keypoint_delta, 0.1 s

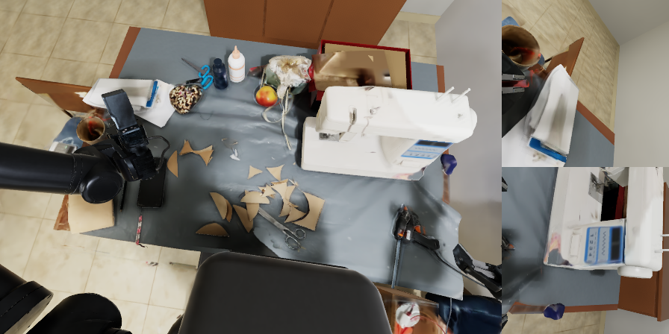R 509 585 -3, -8 57 82, 100 2 9, 107. L -361 617 306, -58 49 65, 81 32 49, 7. Camera 796, 0 96 28, 100 0 0

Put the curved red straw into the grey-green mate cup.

R500500500500500500500500500 L481508513500478514510479523
